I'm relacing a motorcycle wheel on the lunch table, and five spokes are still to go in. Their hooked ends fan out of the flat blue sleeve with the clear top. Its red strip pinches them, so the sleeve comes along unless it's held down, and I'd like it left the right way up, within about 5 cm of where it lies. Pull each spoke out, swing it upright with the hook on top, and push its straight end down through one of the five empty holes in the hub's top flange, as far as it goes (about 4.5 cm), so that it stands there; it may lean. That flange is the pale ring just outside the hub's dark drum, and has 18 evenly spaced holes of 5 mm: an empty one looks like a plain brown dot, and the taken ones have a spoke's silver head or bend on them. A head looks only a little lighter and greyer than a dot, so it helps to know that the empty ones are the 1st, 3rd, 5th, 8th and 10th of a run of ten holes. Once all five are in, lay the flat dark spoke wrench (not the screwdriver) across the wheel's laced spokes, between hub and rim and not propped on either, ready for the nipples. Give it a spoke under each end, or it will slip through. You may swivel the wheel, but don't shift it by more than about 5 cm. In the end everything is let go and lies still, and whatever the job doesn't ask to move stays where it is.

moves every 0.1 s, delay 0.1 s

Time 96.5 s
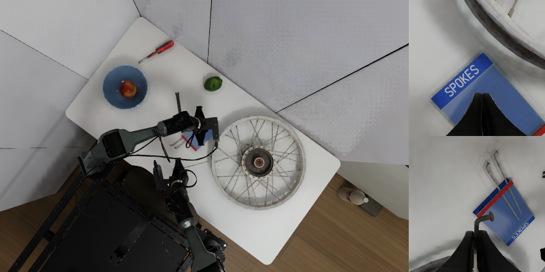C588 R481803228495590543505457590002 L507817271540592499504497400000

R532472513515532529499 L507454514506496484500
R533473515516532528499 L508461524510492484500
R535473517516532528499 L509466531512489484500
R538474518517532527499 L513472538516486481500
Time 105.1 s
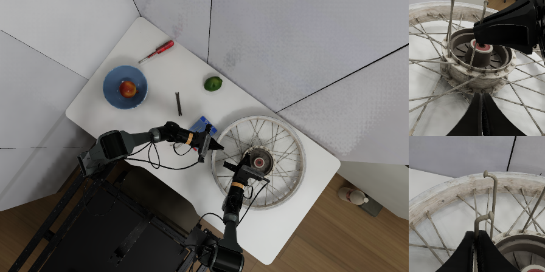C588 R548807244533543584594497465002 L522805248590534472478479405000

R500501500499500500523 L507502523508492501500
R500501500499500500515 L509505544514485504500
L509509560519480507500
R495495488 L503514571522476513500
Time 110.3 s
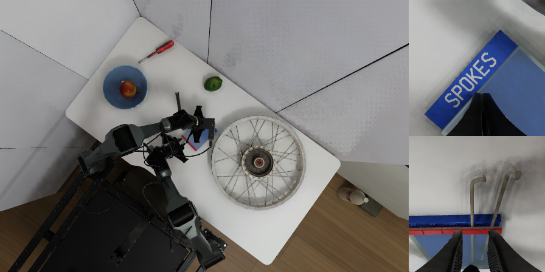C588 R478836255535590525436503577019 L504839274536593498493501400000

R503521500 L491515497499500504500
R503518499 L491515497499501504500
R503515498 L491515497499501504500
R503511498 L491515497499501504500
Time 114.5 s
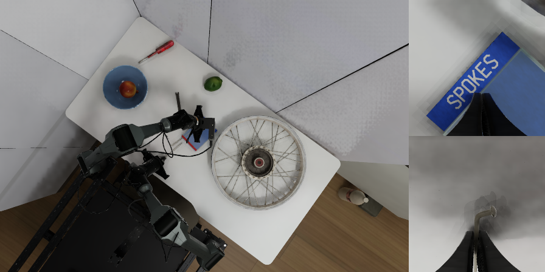C588 R456843236534590526435502576002 L504839275537593498493501400000

R498497497 L490514495498501505500
R498497497 L490514495498501504500
R498497498 L490514495498501504500
R498497499 L490514495498501505500
R498497500 L490515495498501505500
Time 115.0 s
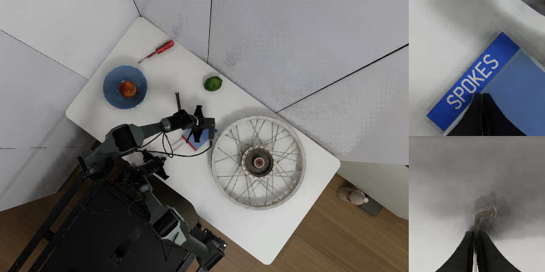C588 R456843235535590525436504577002 L504839275537593498493501400000

R498497501 L490514495498501505500
R498497502 L490514495498501505500
R499498502 L490514495498501505500
R499498501 L490514495498501504500
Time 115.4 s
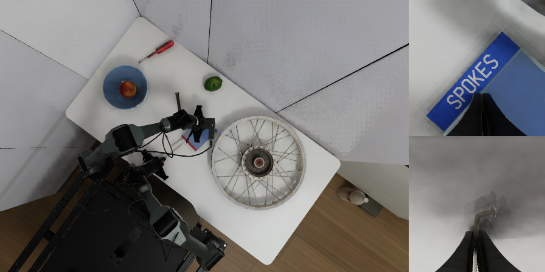C588 R455842236535590525436503577002 L504839275537593498493501400000

L490514495498501504500
L490514495498501505500
R497485498 L497503498498501505500
R495472496 L503491500498500505500
R502453496502505507499 L505476501498501504500
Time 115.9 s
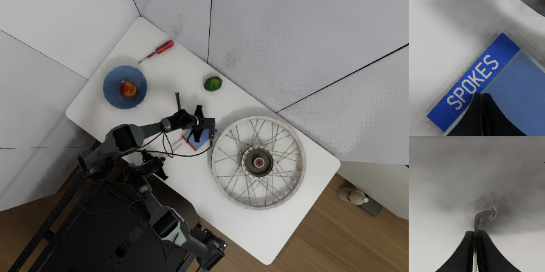C588 R455839235535590526437502578002 L504839275535594497493500400000

R512442497503510513499 L506462502
R529443500505518521499 L504449502
R544451501506525525499 L505439502
R550460501508528528499 L506438502501499493500
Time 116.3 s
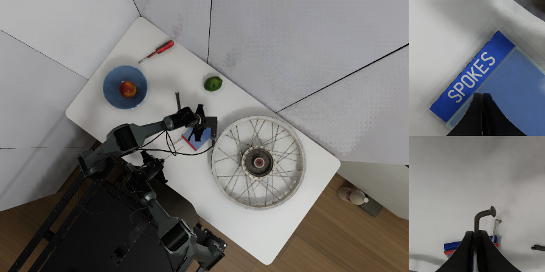C588 R461818234522594526451487586002 L503833275529596494492497400000

R547465501511529530499 L507442502501499490500
R543469499512530530499 L507447502501500488500
R541471499512530529499 L506451500500500487500
R539474498513531528499 L505453499500500486500
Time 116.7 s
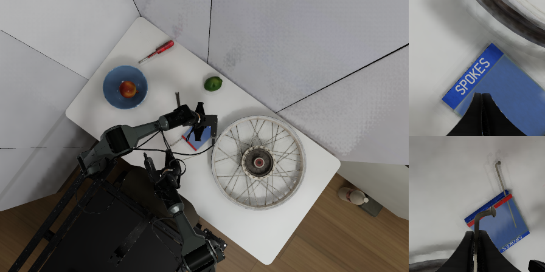C588 R476806234502594534491466594002 L505821275536593494492497400000

R538475498514531528499 L506453500500500485500
R538478498515532527499 L508452499500499484500
R538479499515532527499 L509451499500498484500
R539481500515532527499 L513453492497495484500
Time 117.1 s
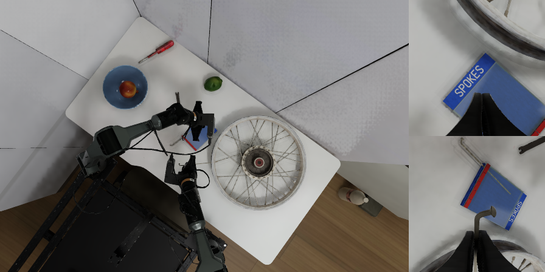C588 R489798232490586550534456583002 L505813274546589493492496400000

R540482501516532526499 L518455486494493483500
R542483502517533525499 L524461477488489483500
R543484502517534524499 L529466469484486484500
R546485502517535523499 L531469463481485486500
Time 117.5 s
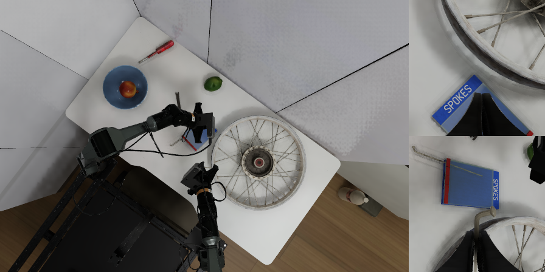C588 R501792231490573567572458556002 L511807269557581489502485401000

R549486502517535523499 L531470462479484487500
R553488501517535522499 L528472464478483488500
R556489501518536521499 L526474466478483489500
R560491498518536520499 L524476468478482491500
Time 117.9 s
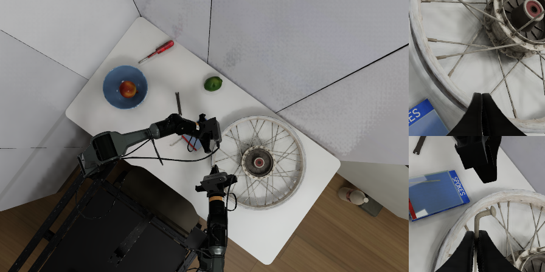C588 R517788231503560580595472517002 L519803257567572482517462409000

R562493496518537519499 L523477469478483492500
R560495494516535516499 L521479471477483493500
R557497493515532514499 L519480472477483494500
R549503492511525509499 L516481476480484495500
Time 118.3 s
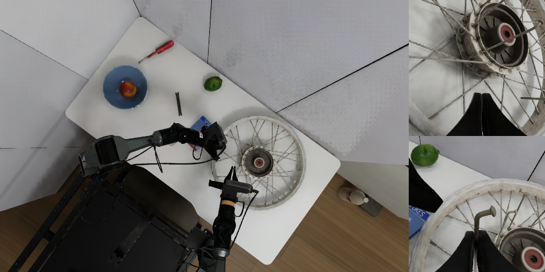C588 R535786230524548585597493476002 L525802248573565480532441426000

R542510492507519506499 L513482480483486496500
R530518492504511503499 L509483488489492496500
R522522493502506501499 L505483494494496496500
R512517496 L503483497498498496500
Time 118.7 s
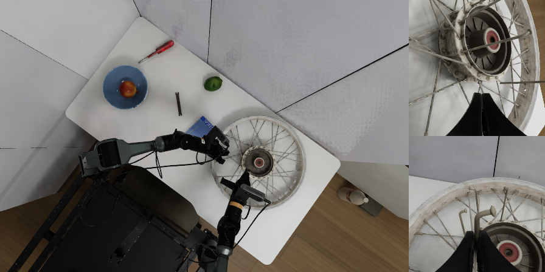C588 R545789227536544582592501460002 L527801244576562479540431440000

R506510499 L503483498500499496500
R504505500 L503482498501500496500
R504504499 L503482497501500496500
R503505499 L503483497500500496500
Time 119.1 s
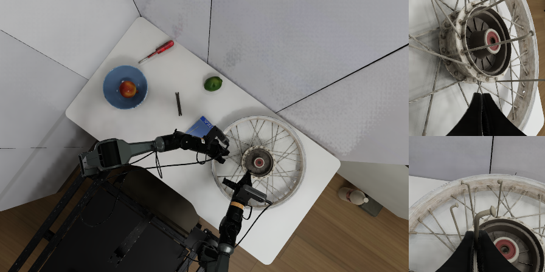C588 R547791227536544582591501459002 L527801243576562480540431440000

R502504499 L502484498500500497500
R501503500 L502488500
L501493500
L501496500
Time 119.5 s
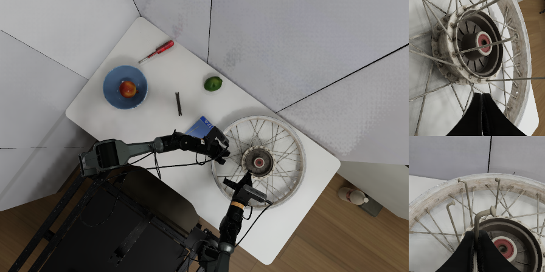C588 R547792227536543582591501459002 L528798243578560480539429441000

hold
hold
hold
hold
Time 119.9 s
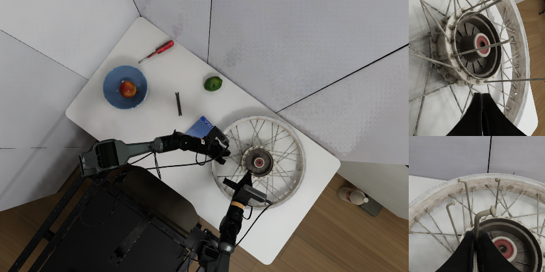C588 R547792227536543582591501459002 L528797243578560480539430440000

hold
R502502497
R504504494
R503505495
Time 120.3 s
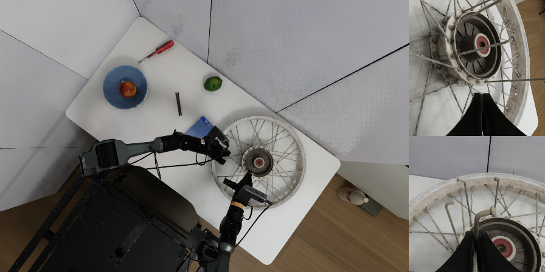C588 R548792226537544582591500459002 L528797243578560480539430440000

R501505498
R500504500
R500504500
R500504500
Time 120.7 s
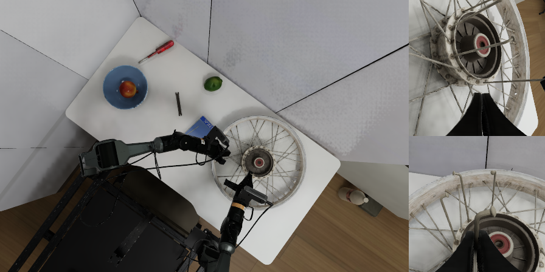C588 R548794225537544582591501459002 L528797243578560480539430440000

R500505500
R500503501
hold
hold
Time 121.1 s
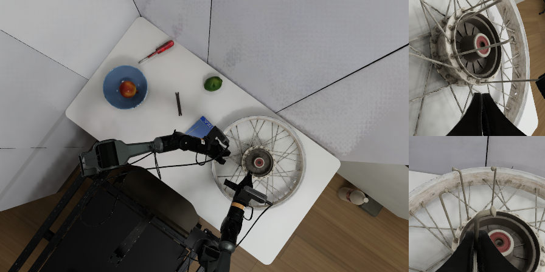C588 R548795225537544582591500459002 L528797243578560480539430440000

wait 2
R500500500
R500501501
R500503500
R500503500
R500503500500501502499
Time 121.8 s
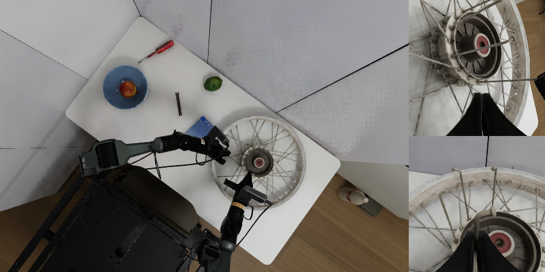C588 R548796226536543582591501459002 L528797243578560480539430440000

R500503500501501503499
R500503500500500500499
R500503500498498496499
R500502499499499498499
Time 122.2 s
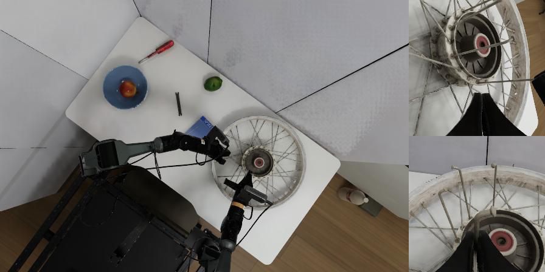C588 R548797226536544582591502459002 L528797243578560480539430440000

R500502499501501502499
R500503499500500500499
R500504499498499497499
R500505499498499498499
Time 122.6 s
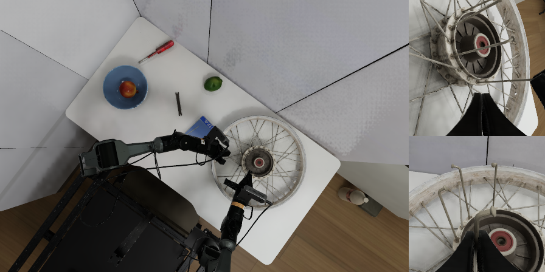C588 R548797226536543582591501459002 L528797243578560480539430440000

R500506500499500500499
R500505499
R500504499
hold
